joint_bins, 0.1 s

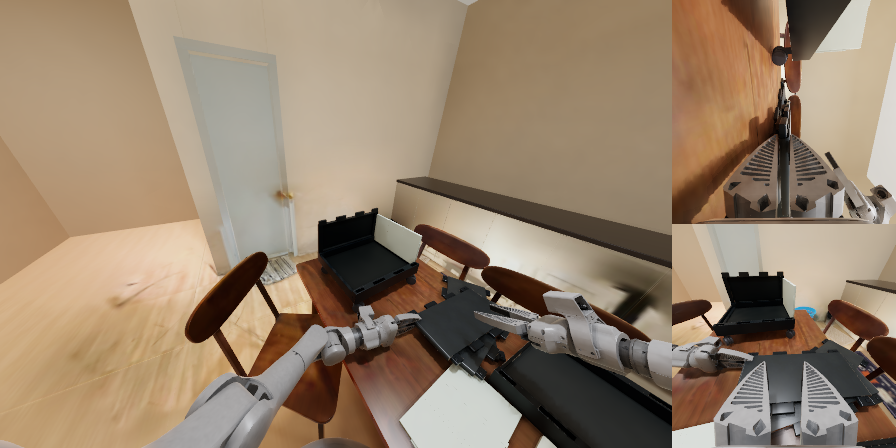R joints -122 -52 57 -117 57 -18 27, 432 -451 187, 79 30 -53, 36 -93 -1, 63. L joints 30 -5 28 -45 -73 39 -26, 503 -287 53, 33 -94 -11, 4 -10 99, 18. Base. Camera 39 24 669, 90 -1 -44, -1 -100 2

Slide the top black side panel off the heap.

136 118 119 140 132 127 123 153 132 132 127 120 127 131 130 0 128 128 128
